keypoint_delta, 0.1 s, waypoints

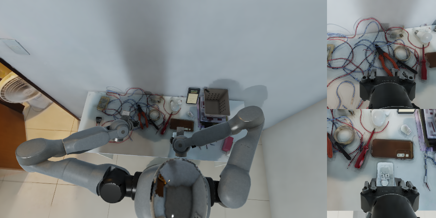R 95 1192 254, 2 96 29, 100 0 -7, 53. L -183 1127 369, 12 88 45, 97 -1 -24, 47. Camera 1255, 0 93 37, 100 0 0

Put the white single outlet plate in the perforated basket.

R500534505506501499497501499 L500500500504500499496500501
